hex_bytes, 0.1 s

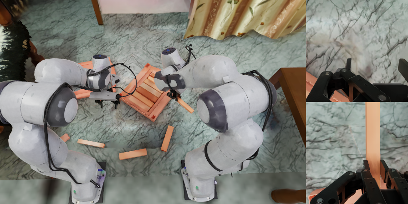R 165 995 539, 25 94 -22, -71 2 -70, 22. L -249 1027 487, -1 94 -35, -100 1 5, 80. Camera 1114, 1 89 46, 100 -2 0

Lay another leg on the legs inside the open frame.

77B8087D080D7FF7DBFF987188C82E7D483487D17F
